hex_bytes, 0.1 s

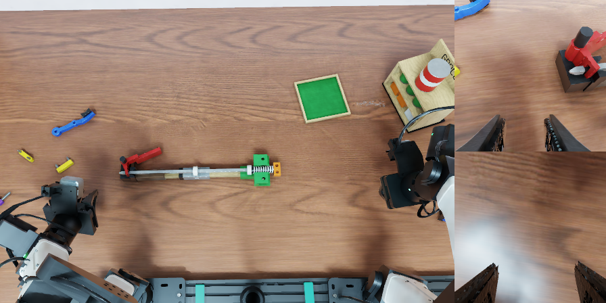R 335 825 196, -5 98 17, 98 2 19, 54. L -348 838 196, 14 58 81, 99 -2 -15, 25. Camera 905, -3 94 33, 100 4 0

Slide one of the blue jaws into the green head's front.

7A394E7F882476C8996AA800800800800800800B9C
